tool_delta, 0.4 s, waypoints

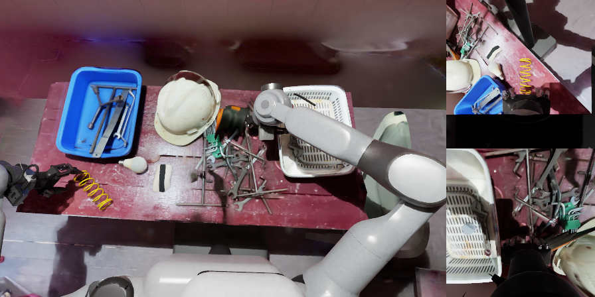R 121 947 351, -1 98 20, -100 -1 -3, 45. L -493 892 136, 26 96 13, -67 27 -69, 76. Camera 972, 0 96 27, 100 0 0

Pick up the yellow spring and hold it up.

R500499509500500500501 L500500500500500500499
